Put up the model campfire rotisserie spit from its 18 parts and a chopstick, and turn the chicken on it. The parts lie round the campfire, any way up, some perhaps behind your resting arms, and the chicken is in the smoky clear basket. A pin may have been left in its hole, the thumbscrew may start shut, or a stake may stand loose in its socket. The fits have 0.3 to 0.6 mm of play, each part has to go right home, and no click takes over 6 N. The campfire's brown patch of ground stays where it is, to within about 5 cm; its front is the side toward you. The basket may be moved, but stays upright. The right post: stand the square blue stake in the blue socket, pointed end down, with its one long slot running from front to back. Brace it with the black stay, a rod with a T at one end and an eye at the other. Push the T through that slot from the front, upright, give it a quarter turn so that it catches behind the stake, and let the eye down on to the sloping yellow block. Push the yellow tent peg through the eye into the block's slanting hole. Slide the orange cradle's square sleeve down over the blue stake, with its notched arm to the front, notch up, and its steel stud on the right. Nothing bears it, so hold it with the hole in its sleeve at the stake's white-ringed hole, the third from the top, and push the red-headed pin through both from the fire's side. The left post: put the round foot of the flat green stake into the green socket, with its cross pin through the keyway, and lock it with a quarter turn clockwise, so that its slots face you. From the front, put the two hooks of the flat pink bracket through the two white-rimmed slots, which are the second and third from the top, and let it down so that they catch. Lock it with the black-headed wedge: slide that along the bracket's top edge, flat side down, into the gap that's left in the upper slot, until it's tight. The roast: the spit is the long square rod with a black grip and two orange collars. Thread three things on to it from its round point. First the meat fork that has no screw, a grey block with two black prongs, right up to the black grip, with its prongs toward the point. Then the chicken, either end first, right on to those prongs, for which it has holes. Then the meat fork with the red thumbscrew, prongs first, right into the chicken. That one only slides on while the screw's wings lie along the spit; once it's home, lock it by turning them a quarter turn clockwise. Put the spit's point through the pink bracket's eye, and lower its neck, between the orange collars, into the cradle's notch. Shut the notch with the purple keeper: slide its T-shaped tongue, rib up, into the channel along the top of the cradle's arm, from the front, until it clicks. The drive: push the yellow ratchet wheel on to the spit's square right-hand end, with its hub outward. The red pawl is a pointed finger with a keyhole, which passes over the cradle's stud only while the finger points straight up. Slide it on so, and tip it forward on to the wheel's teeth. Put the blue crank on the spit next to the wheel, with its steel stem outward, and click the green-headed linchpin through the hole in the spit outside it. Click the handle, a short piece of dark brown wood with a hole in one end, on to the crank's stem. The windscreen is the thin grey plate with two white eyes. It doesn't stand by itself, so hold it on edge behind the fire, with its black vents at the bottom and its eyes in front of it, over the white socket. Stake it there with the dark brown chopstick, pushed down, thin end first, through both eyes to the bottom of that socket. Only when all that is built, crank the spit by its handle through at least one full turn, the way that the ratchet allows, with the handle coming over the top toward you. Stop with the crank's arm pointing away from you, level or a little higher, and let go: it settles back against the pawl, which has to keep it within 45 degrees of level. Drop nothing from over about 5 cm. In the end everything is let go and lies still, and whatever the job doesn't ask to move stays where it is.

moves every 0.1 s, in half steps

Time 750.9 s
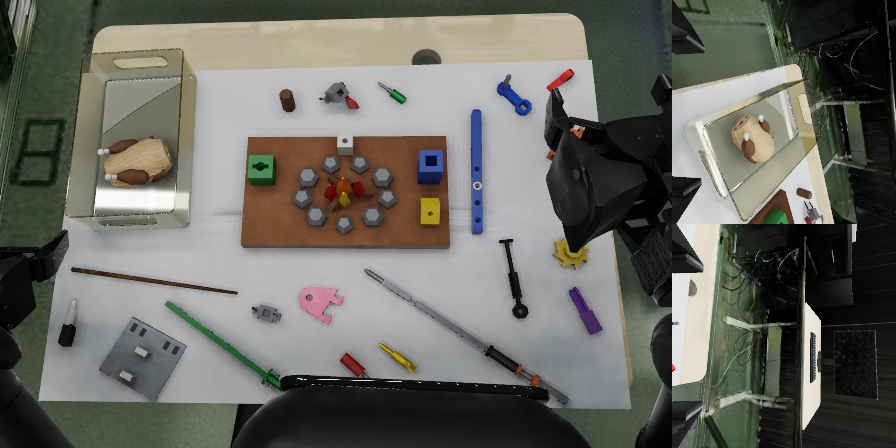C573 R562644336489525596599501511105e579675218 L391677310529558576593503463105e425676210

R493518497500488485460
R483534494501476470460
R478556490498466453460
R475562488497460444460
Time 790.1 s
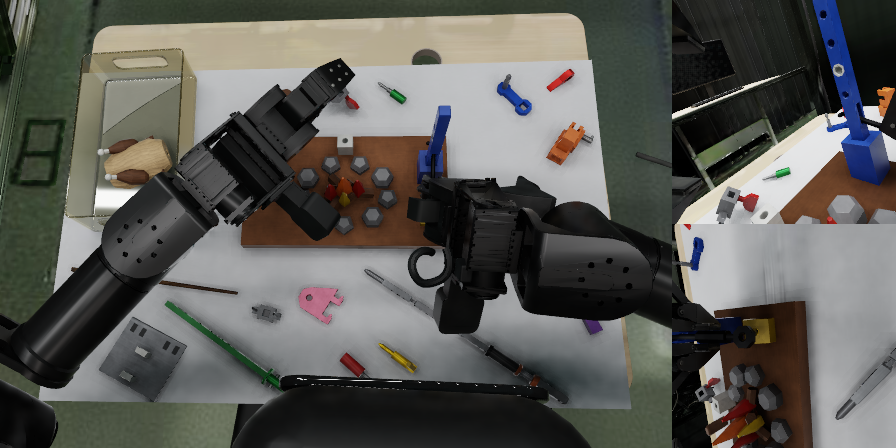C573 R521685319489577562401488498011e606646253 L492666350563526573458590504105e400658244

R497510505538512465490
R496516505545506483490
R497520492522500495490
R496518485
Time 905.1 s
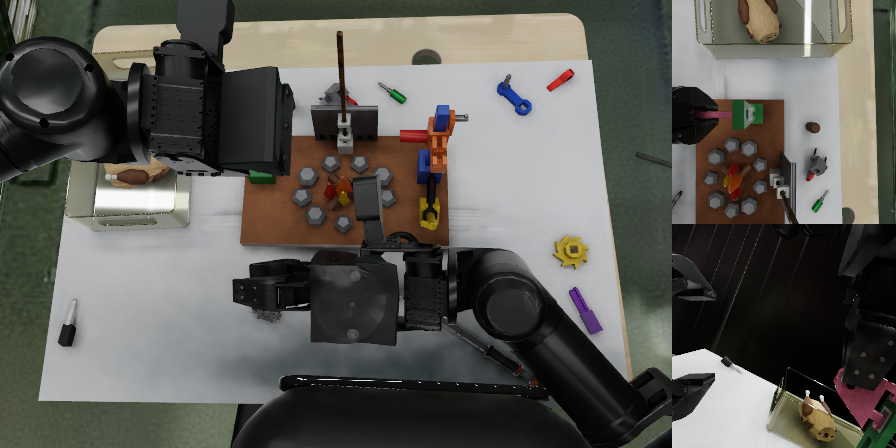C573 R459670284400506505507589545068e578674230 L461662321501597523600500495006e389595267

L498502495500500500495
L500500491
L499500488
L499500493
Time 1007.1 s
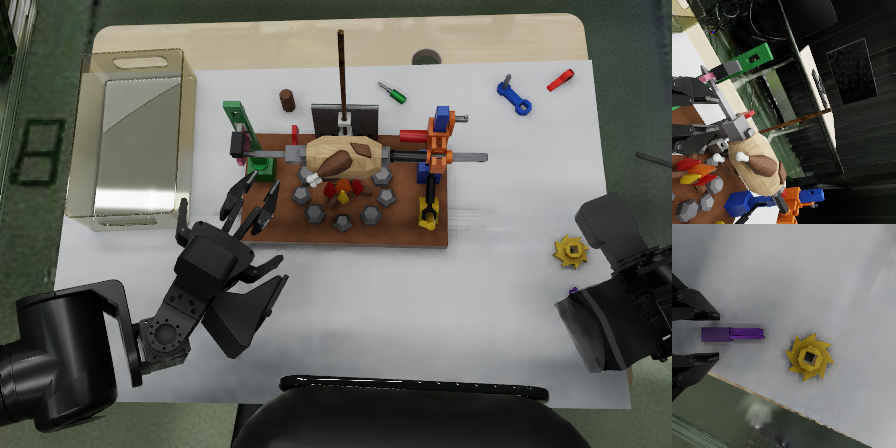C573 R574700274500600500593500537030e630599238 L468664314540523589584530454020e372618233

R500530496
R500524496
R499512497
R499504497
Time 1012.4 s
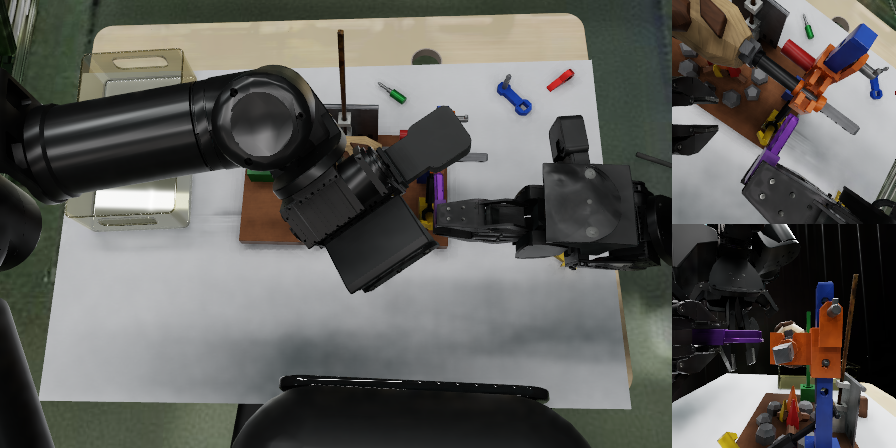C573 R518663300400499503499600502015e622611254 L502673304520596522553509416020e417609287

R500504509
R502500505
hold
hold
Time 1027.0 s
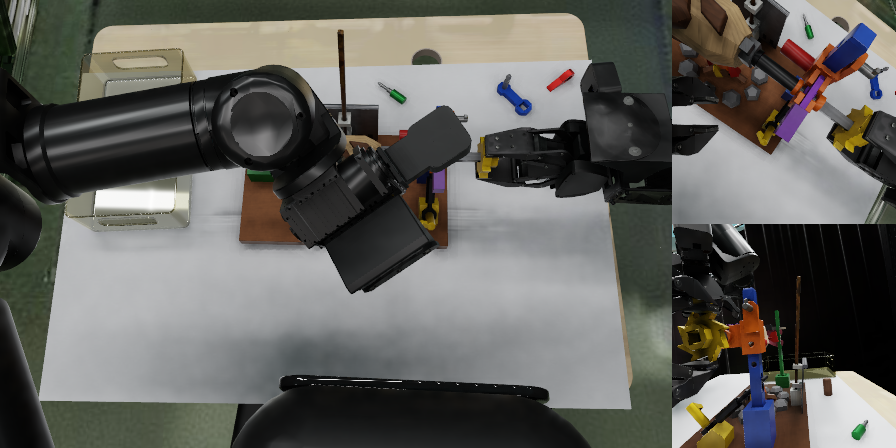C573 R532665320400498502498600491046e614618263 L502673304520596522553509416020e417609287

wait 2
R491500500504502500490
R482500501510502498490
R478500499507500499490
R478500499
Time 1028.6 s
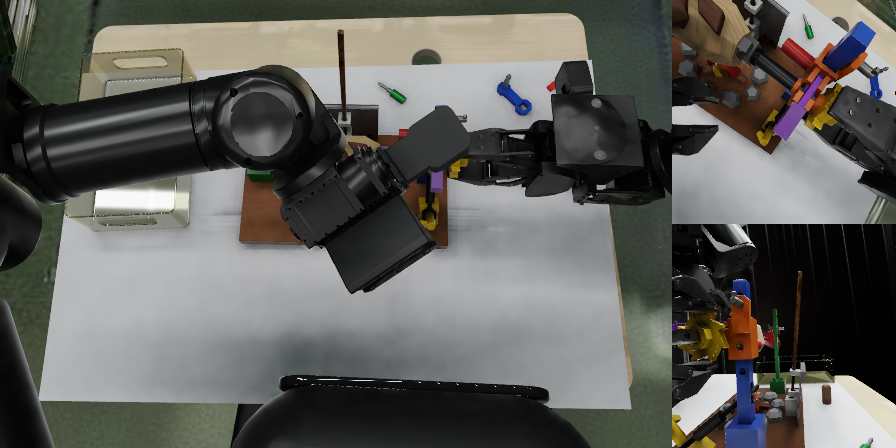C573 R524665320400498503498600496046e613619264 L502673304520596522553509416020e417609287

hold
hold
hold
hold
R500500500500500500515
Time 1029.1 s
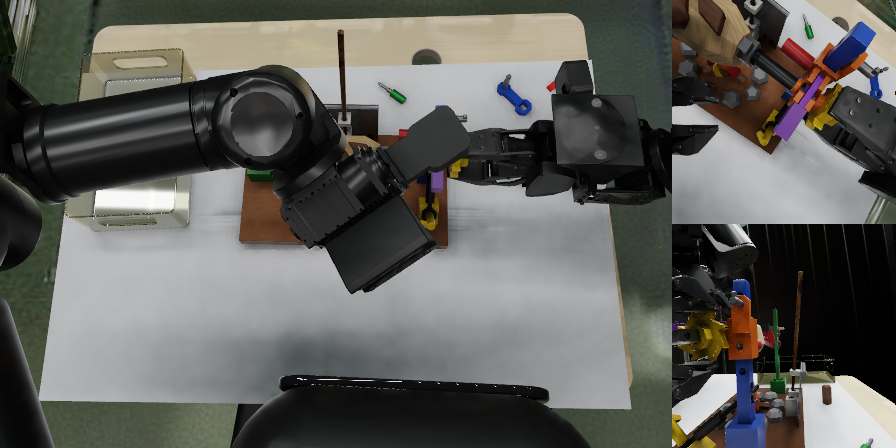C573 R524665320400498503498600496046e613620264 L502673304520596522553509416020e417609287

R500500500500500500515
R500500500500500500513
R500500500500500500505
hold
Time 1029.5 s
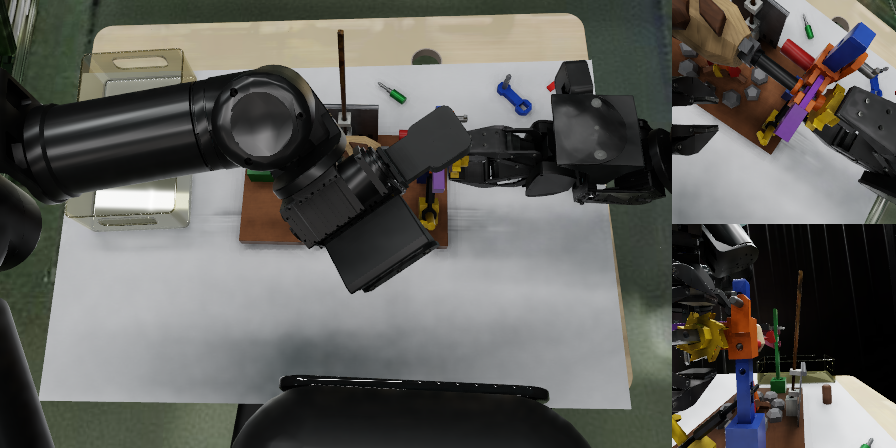C573 R524665320400498503498600496059e613619264 L502673304520596522553509416020e417609287

hold
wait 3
R518500499
R538500500
R555504506507494494500
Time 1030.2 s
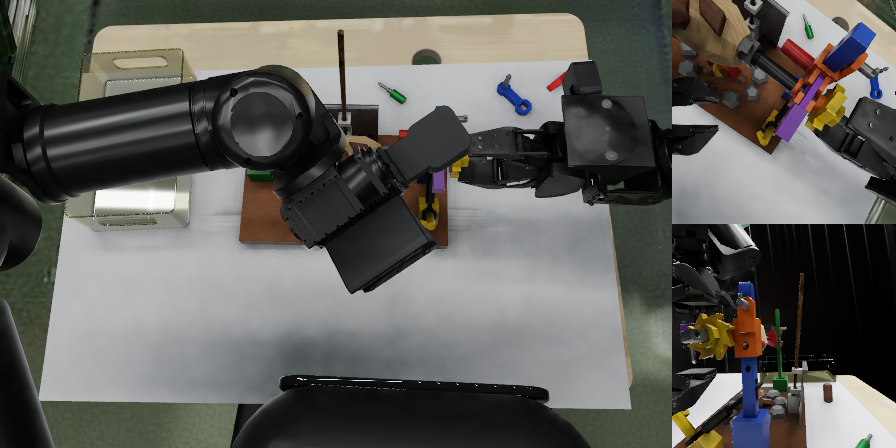C573 R528666320400499501499600496060e612619264 L502673304520596522553509416020e417609287

R559506512513488491500
R548508525525474483500
R538514528535462477500
R527512537541456473500
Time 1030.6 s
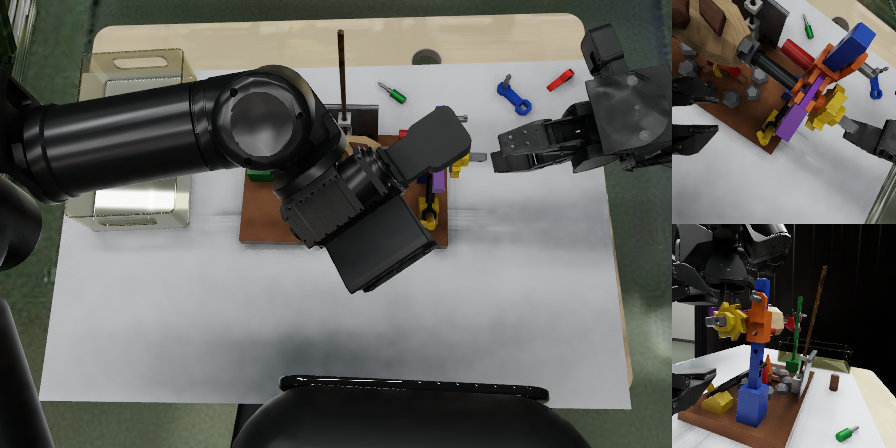C573 R538669323403514480511598517060e606616271 L502673304520596522553509416020e417609287

R525512536544454472500
R523512535546452473500
R525514531547452471500
R524514529545452470500
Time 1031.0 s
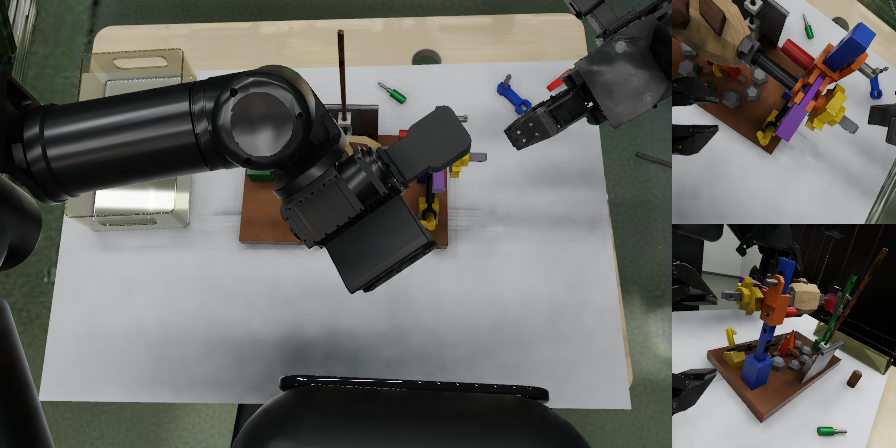C573 R544673329420543458517583553060e595610280 L502673304520596522553509416020e417609287

R524512529544452472500
R524514529544452472500
R527514528545452470500
R526512530545452470500
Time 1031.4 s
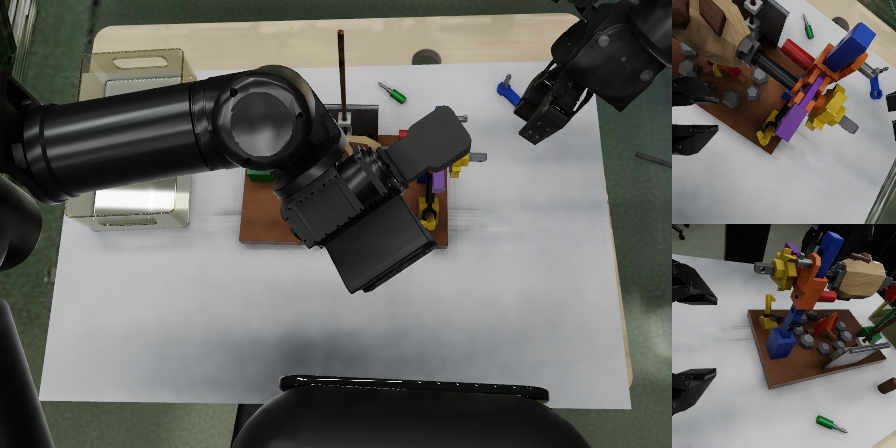C573 R550677335449573454509558581060e591605283 L502673304520596522553509416020e417609287

R524512529542450471500e497480503
R525514531542450471500e500482500
R522514534543450474500
R532516535543450474500
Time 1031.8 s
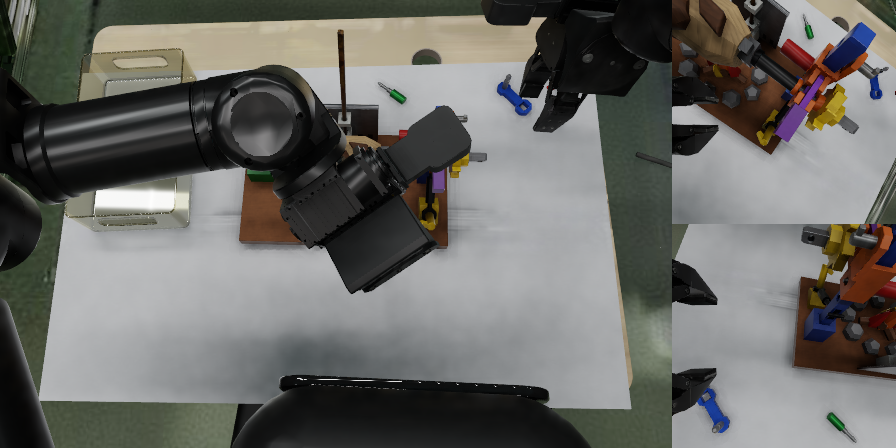C573 R555681342482593468486529595060e590600283 L502673304520596522553509416020e417609287

R540518538543452474500
R549524547541454473500
R553528553539454472500
R561536563533462476500
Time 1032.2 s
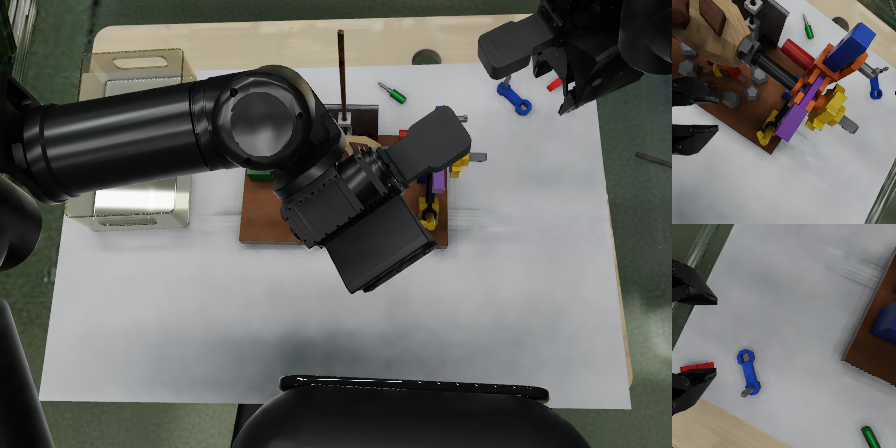C573 R565686354507600497457506590060e591598283 L502673304520596522553509416020e417609287

R567542570526470481500
R564542563515484487500
R552538549505492494500
R527522528
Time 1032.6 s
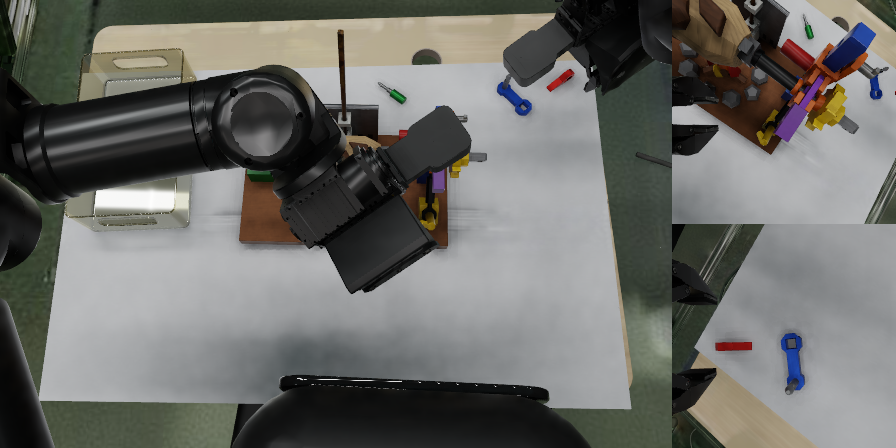C573 R576693365515599508447501585060e586604285 L502673304520596522553509416020e417609287

R512510508
hold
hold
hold
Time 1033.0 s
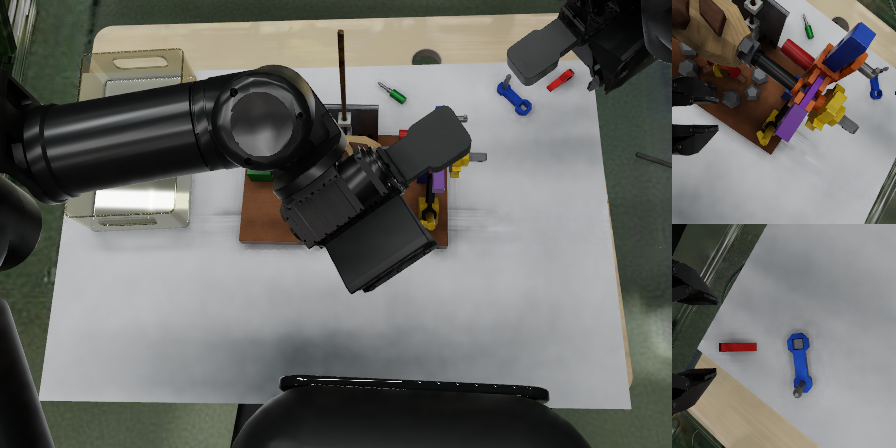C573 R577693366515599508447501585060e585606286 L502673304520596522553509416020e417609287

R497516501502498501485
R498530504502496501485
R500542500500496500489
R501544498
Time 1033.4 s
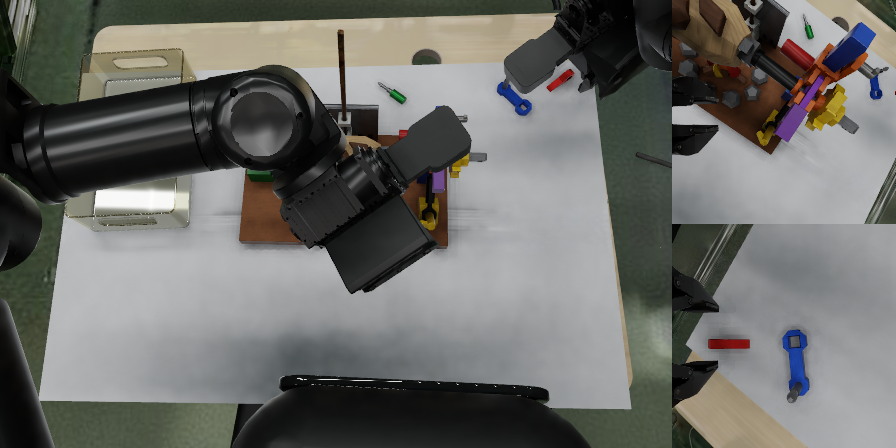C573 R576699367514598510445499584045e583609286 L502673304520596522553509416020e417609287

R503532493
R507520490
R509506491
R514502489
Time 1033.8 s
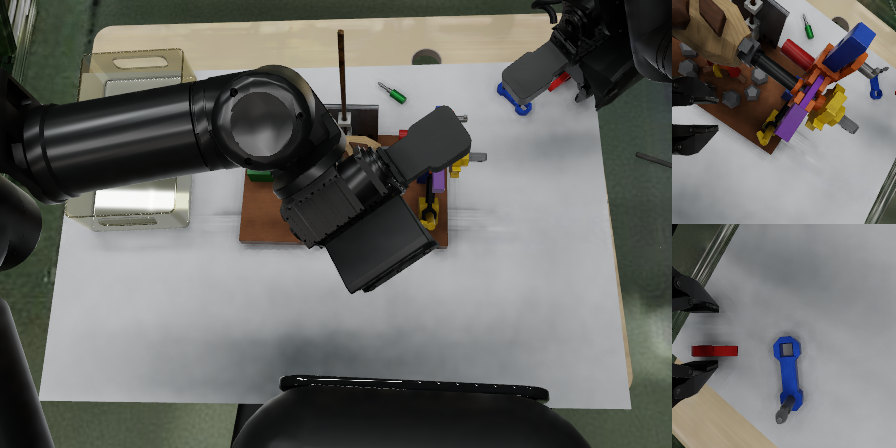C573 R577702365514599510445500583045e584610286 L502673304520596522553509416020e417609287

R512496492
R510492492
R510492492
R510492492
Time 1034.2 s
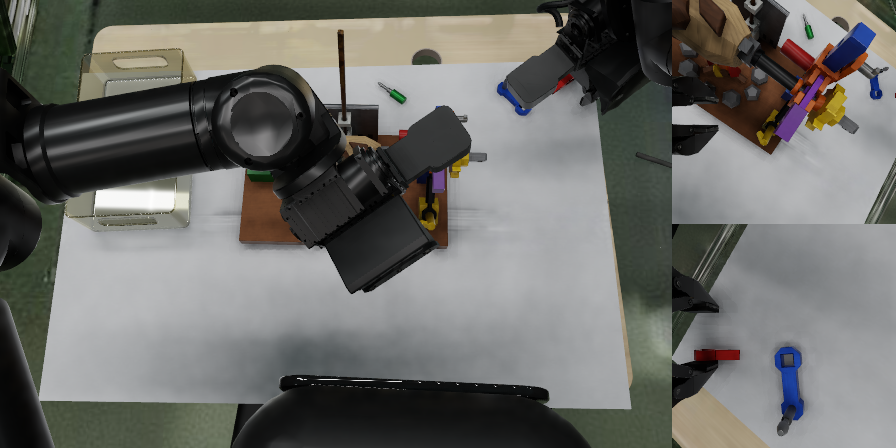C573 R578702363514599510445500583045e587608285 L502673304520596522553509416020e417609287

R510492492
R510494492
R500482504498518504500
R489472515496536509500
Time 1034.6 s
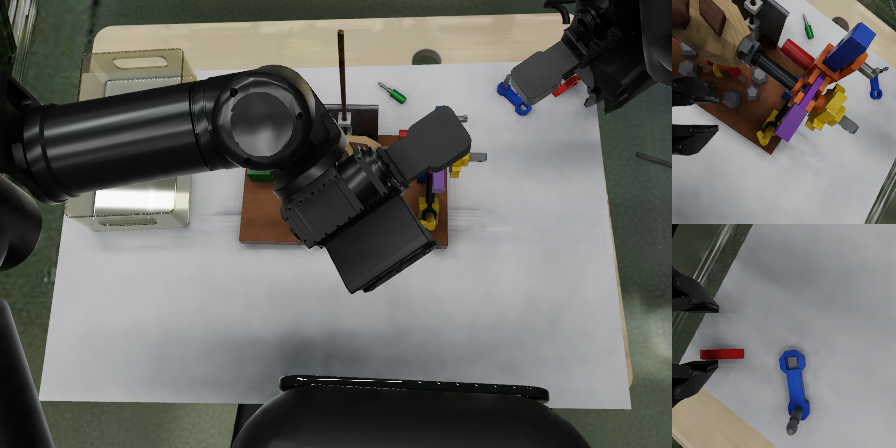C573 R579699363513599507452500588045e588607284 L502673304520596522553509416020e417609287

R484470521496536509500
R485478517497528507500
R493488510498516504500
R499496502
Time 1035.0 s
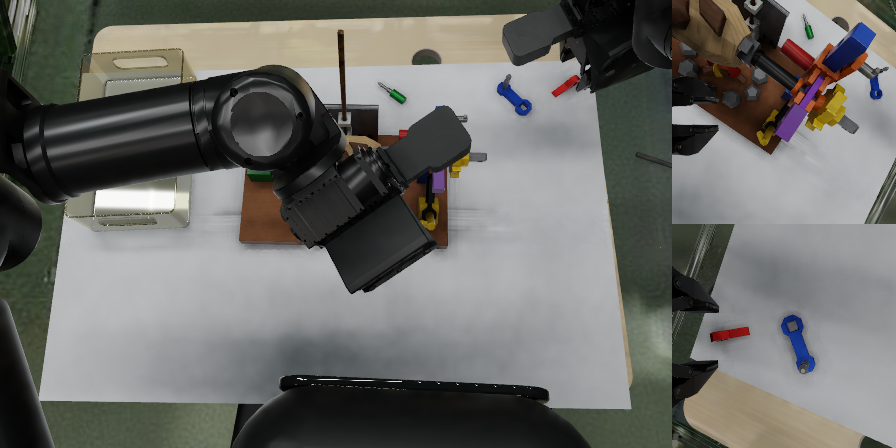C573 R576695366510599504467500594045e584608286 L502673304520596522553509416020e417609287

hold
hold
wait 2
R499498497507476485482
R496494498514452469482
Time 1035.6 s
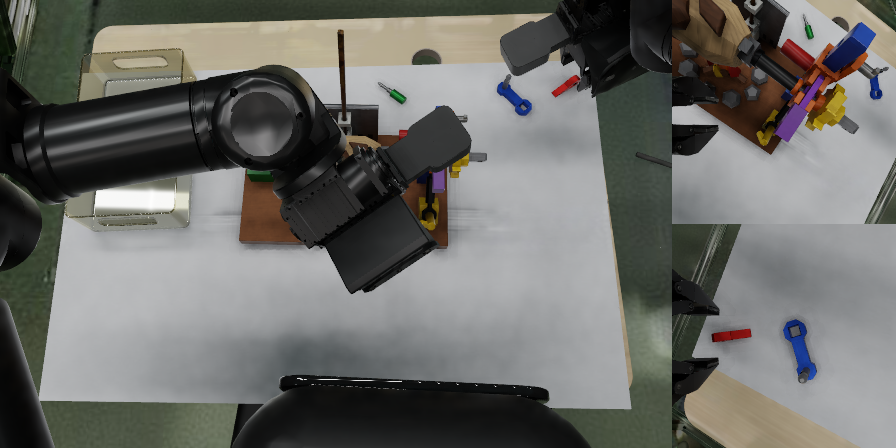C573 R576696365517598508457500590035e585606285 L502673304520596522553509416020e417609287

R491492496510466478487
R495494497503490493500
R505496503
R504498502
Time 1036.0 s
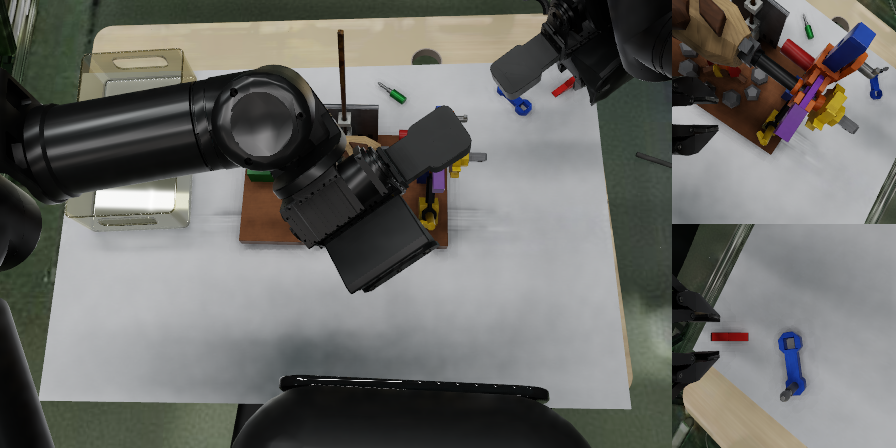C573 R575695365522597513449500586027e586603285 L502673304520596522553509416020e417609287

R504498502
R503498503
R503498503
R501498503
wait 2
R503512503
R506526507
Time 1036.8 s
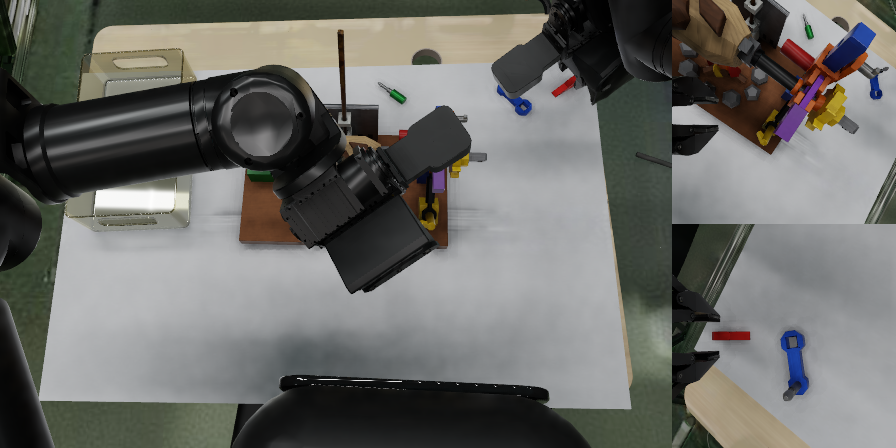C573 R576696366522597513449500586027e586604285 L502673304520596522553509416020e417609287

R509536504
R507538503
R505530503
R504524502
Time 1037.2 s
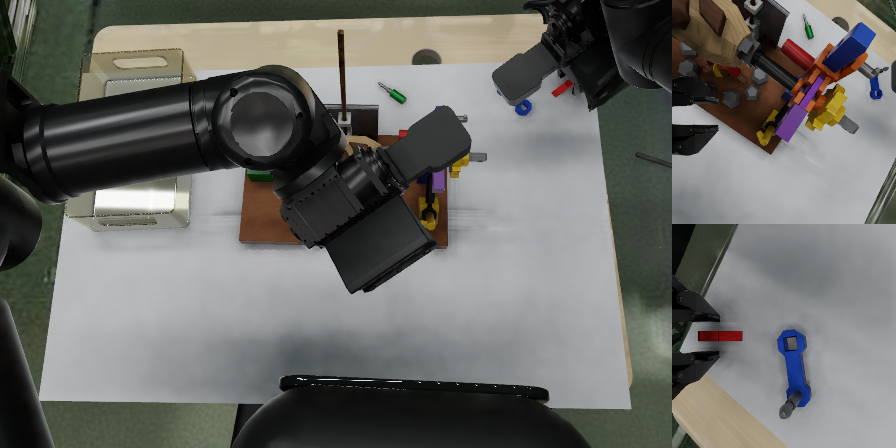C573 R577702366522597513449500586027e584608286 L502673304520596522553509416020e417609287

R502514501
R500506500
hold
hold
hold
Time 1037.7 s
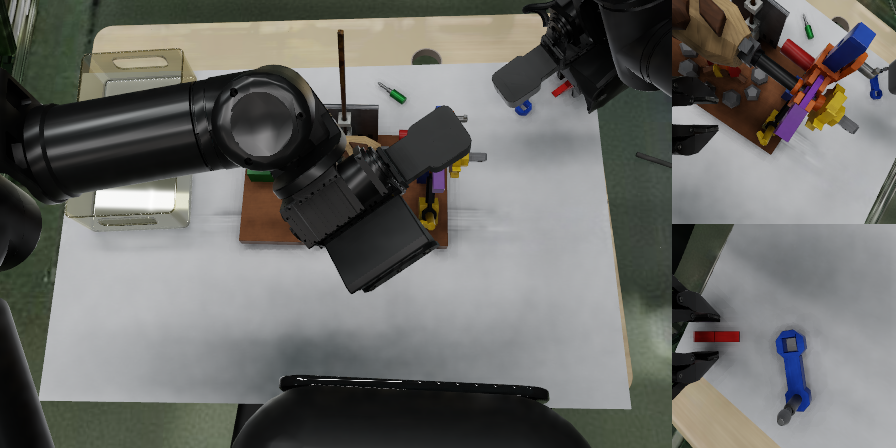C573 R578703366522597513449500586027e583609286 L502673304520596522553509416020e417609287

R499502502500498500473
R500502500500498500473
R501500498500500500484
R501502498500500500491
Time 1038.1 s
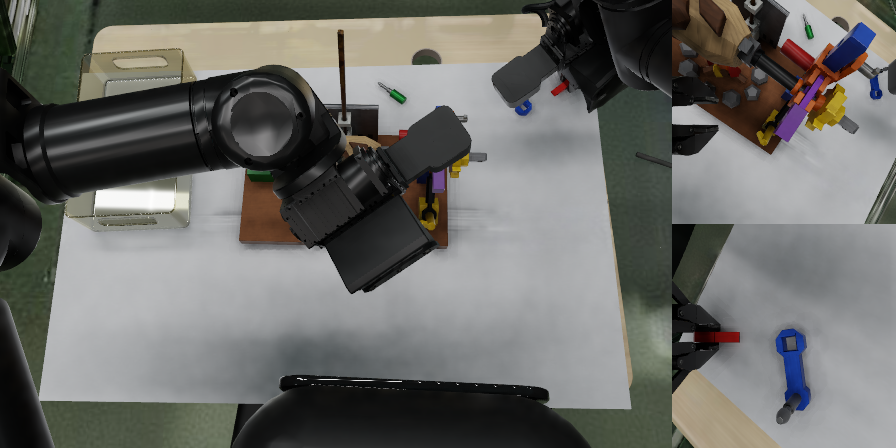C573 R577703367522597514448500585010e583609286 L502673304520596522553509416020e417609287

R501502498499500502491
R501502498499500502491
hold
hold
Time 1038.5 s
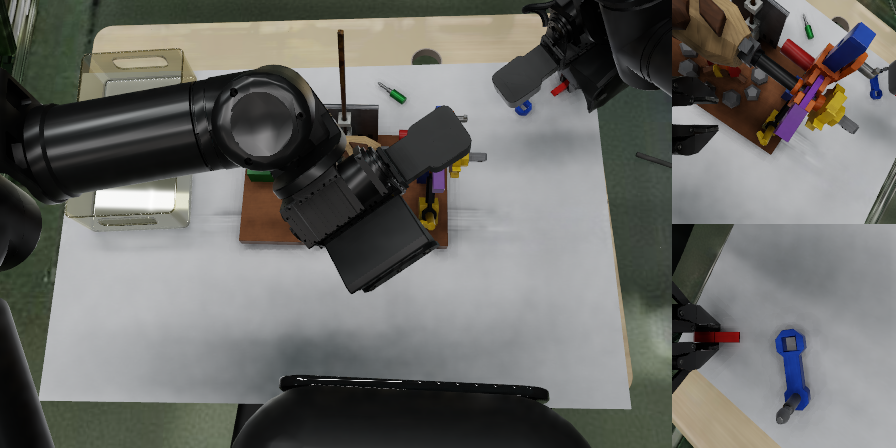C573 R577703367521597513448500585010e584609286 L502673304520596522553509416020e417609287

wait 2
R499484497
R498468495501498503491
R496456485508494510491
R495454473517492517491
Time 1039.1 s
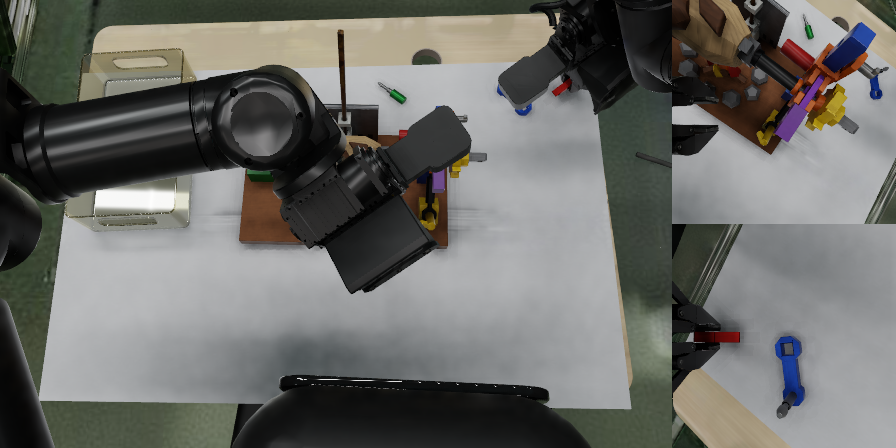C573 R577699364516597517446494584010e591604282 L502673304520596522553509416020e417609287

R492468450523486531491
R486482436531478543491
R492494426535476549491
R487500423536476552491
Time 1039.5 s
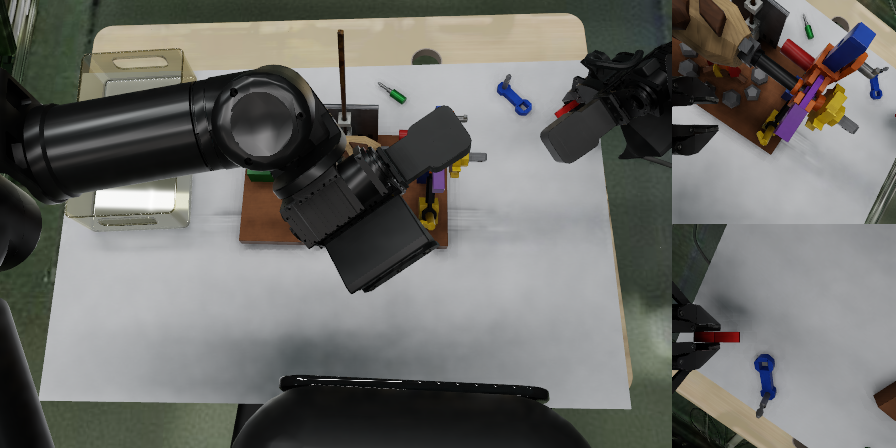C573 R574695353481590540441457569010e614600265 L502673304520596522553509416020e417609287

R488504422532476550491
R491510419531478547491
R497516430524484538491e538536432
R500522438516488527491
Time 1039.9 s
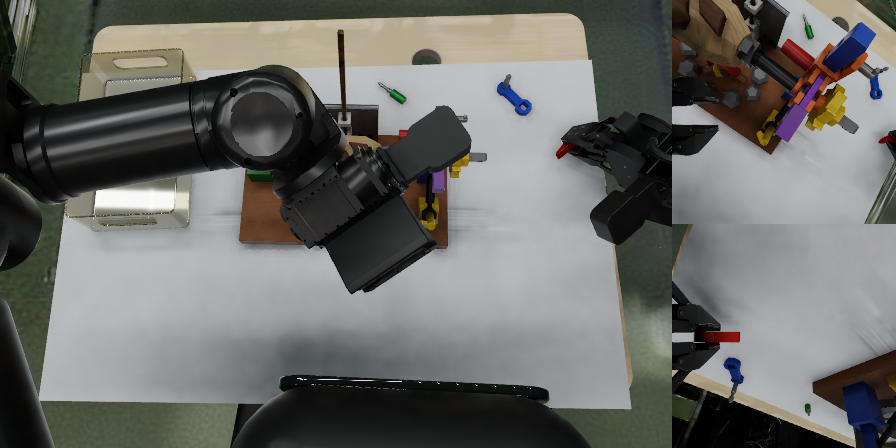C573 R571697338449568552451427548010e625606249 L502673304520596522553509416020e417609287

R498520466509494515491
R502524486502498505491
R501516498
R498516499
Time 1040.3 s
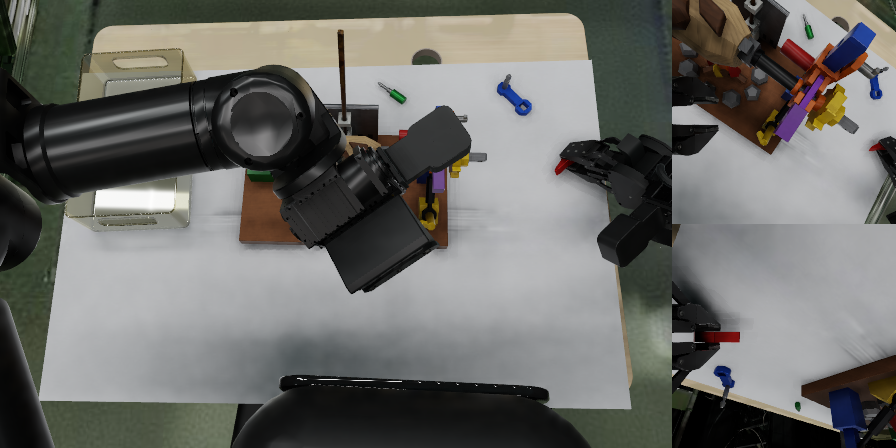C573 R571700335444564553454423545010e626608248 L502673304520596522553509416020e417609287

R497508501
hold
hold
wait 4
R502502501501500498514
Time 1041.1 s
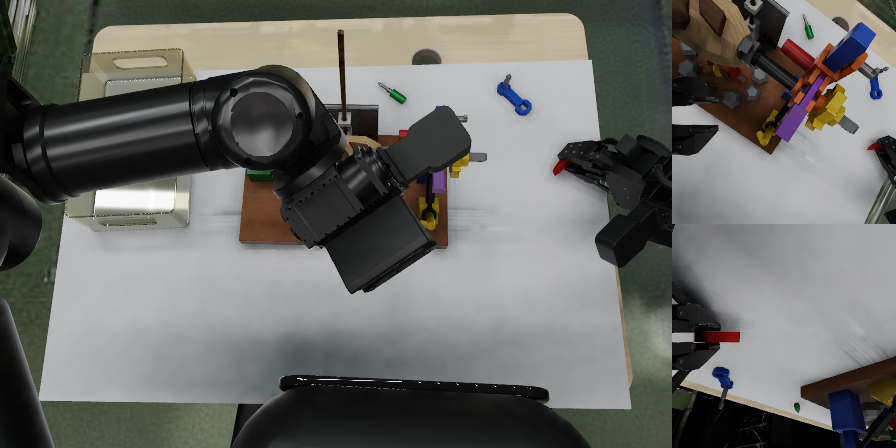C573 R571701335444564553454423545010e625608248 L502673304520596522553509416020e417609287

R502502501501500498510
R501502498500500500508
R504506495
R504506495
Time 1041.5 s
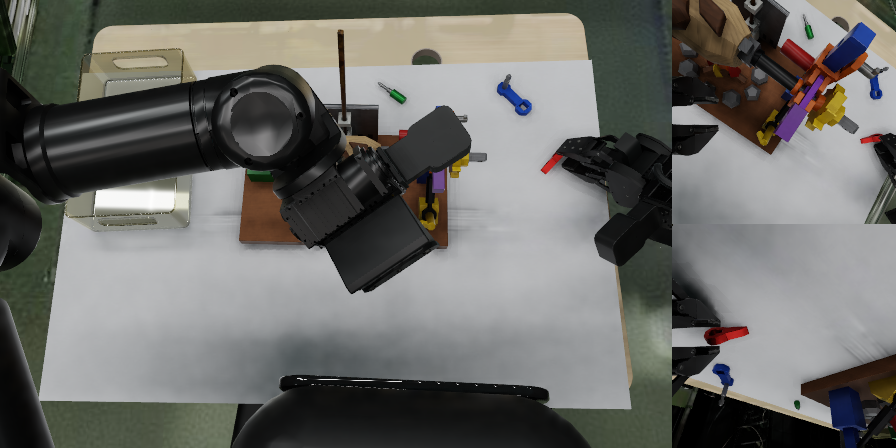C573 R570700336444563553454423544017e625608248 L502673304520596522553509416020e417609287

R504506495
R504506495
R504506495
R510496487495500496500
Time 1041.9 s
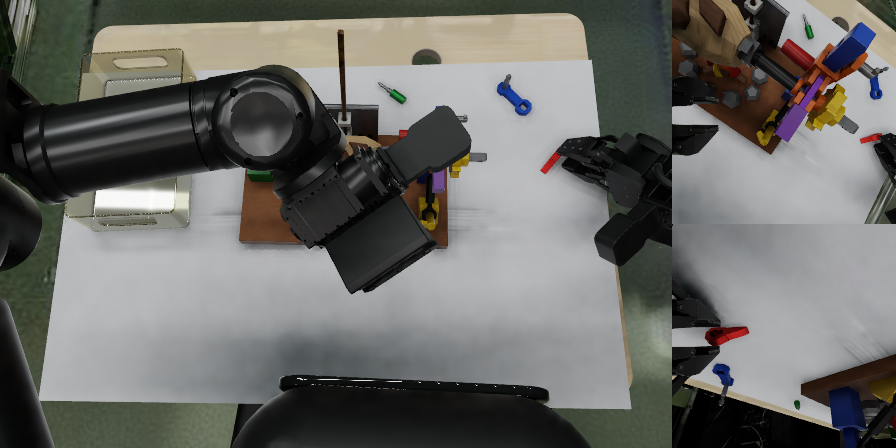C573 R571700335444564553454423544017e625608248 L502673304520596522553509416020e417609287

R518486480492500494500
R514480484480500482500
R503474499470500469500
R488470512464498459500
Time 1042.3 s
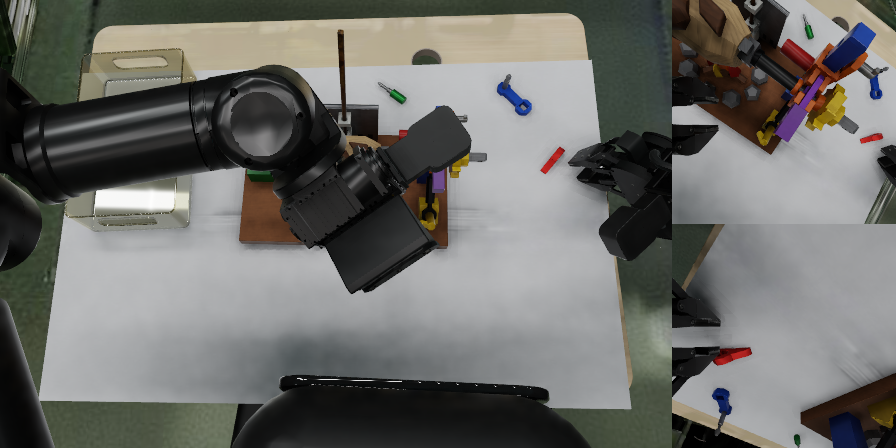C573 R575700331459583538441444559018e625604249 L502673304520596522553509416020e417609287

R480470519461498456500
R478472523459498455500
R483476523459498455500
R485480522469498462500e435490578
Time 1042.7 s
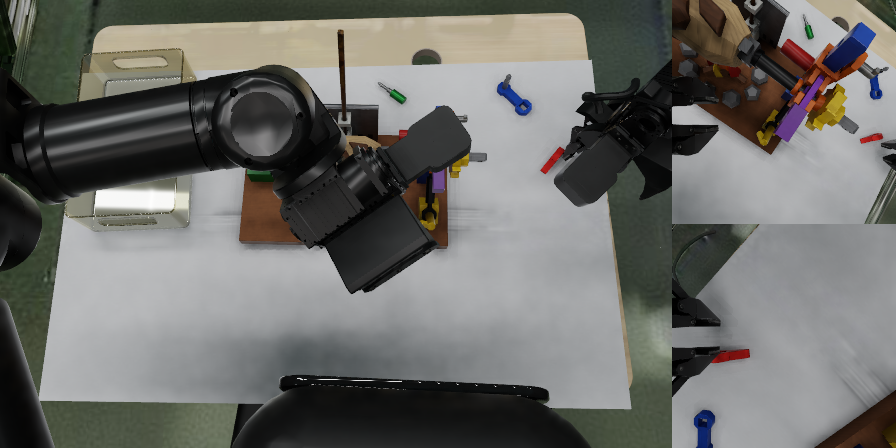C573 R573697333491599508429487569019e615599264 L502673304520596522553509416020e417609287

R486484520477498469500e441498561
R489494510486500487500
R490496508
R498496504
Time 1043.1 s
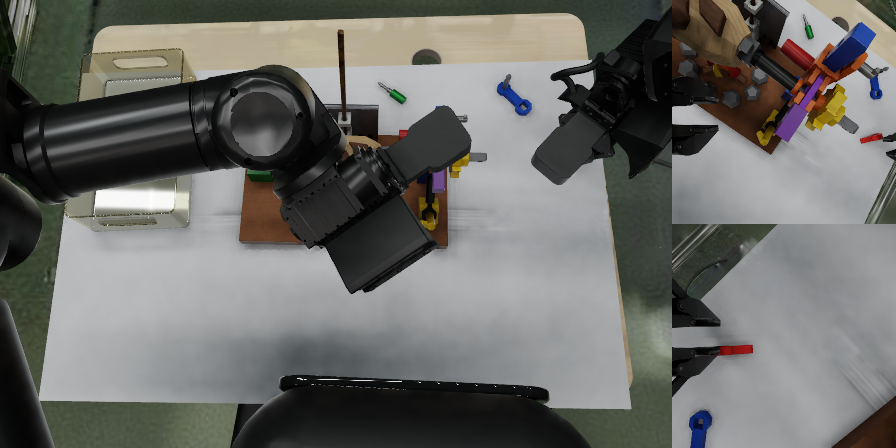C573 R572696334501600500428501569019e608599271 L502673304520596522553509416020e417609287

R495496502
R495496502
R495496502
R495496502
R495496502
R495496502
R497498501
